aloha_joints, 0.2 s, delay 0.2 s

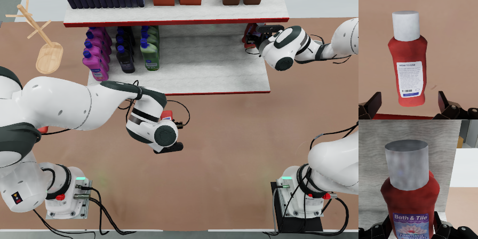R joints -26 38 38 -109 -157 152 142, 744 -390 143, 88 6 -46, 6 -100 -2, 65. L joints -57 14 -11 -137 54 146 59, 252 79 80, 42 6 -91, -14 99 0, 88. Camera -94 15 1044, 36 0 -93, 0 -100 0
[-0.996, 0.238, -0.184, -2.392, 0.936, 2.550, 1.027, 0.99, -0.457, 0.663, 0.662, -1.908, -2.749, 2.660, 2.480, 0.73]

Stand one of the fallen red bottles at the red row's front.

[-1.002, 0.380, -0.133, -2.327, 1.074, 2.627, 0.928, 1.00, -0.437, 0.755, 0.651, -1.828, -2.749, 2.660, 2.423, 0.28]
